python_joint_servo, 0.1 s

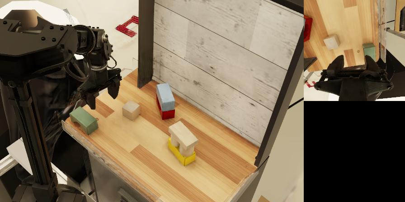R joints 32 6 29 1 54 -48, 239 153 78, 0 1 -100, -98 18 0, 43. Camera -99 -299 677, 50 45 -74, 67 -74 0
arm.servo_j([0.562, 0.109, 0.505, 0.023, 0.940, -0.846])
arm.gripper.move(0.043)

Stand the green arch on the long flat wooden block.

arm.servo_j([0.624, 0.097, 0.545, 0.014, 0.911, -0.852])
arm.gripper.move(0.044)
